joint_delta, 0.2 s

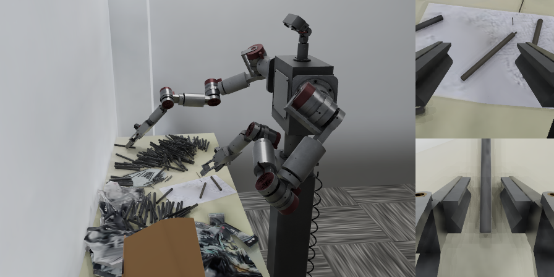R joints 151 -61 -114 -38 14 61 39, 710 -516 18, 61 -29 -73, -44 -90 -1, 28. L joints 51 62 -24 -128 -21 71 -40, 339 104 121, 37 -61 -71, -86 -52 0, 58. Camera 516 1714 856, -10 -93 -34, -99 11 0

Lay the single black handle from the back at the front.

R497490526512477494492499 L500500500500500500500501
